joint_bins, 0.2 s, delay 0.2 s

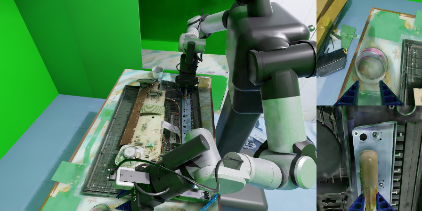R joints -55 -48 61 -132 -61 94 86, 224 -96 54, 0 0 -100, -100 -6 0, 15. L joints 7 40 39 -115 46 68 87, 390 543 168, 76 21 -62, 26 -97 0, 27. Camera 253 709 702, 11 -73 -68, -99 -16 0

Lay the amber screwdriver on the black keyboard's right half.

127 128 129 127 129 129 129 80 128 128 128 128 128 128 128 69
